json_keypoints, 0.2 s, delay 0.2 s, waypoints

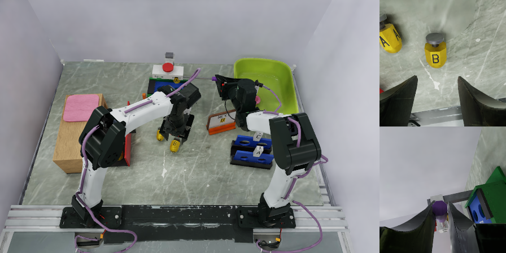R 500 -149 179, 96 20 -21, -22 1 -98, 16. L 279 22 79, 12 -6 -99, -30 -95 2, 57. Camera -178 0 946, 51 -3 -86, -1 -100 4
{"right": {"points": [385.6, -172.2, 205.0, 504.4, -148.8, 196.9, 496.5, -148.4, 161.7]}, "left": {"points": [264.2, 29.0, 198.2, 267.4, -14.8, 80.1, 290.8, 58.5, 78.6]}}

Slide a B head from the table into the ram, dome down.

{"right": {"points": [385.6, -172.2, 204.8, 503.6, -148.6, 193.1, 497.1, -148.5, 164.7]}, "left": {"points": [258.2, 29.9, 185.2, 257.8, -9.8, 65.6, 281.4, 63.6, 66.0]}}
